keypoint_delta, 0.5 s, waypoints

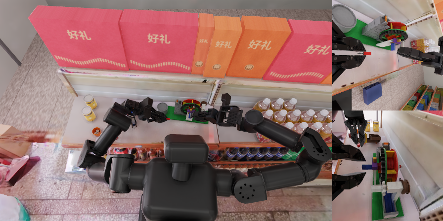R 173 964 555, -64 68 36, 70 71 -11, 29. L -1 986 551, 80 60 3, -4 11 -99, 9. Camera 1088, 1 85 53, 100 -1 0

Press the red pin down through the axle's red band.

R500500500497497501503503500 L502500495510480485511487467
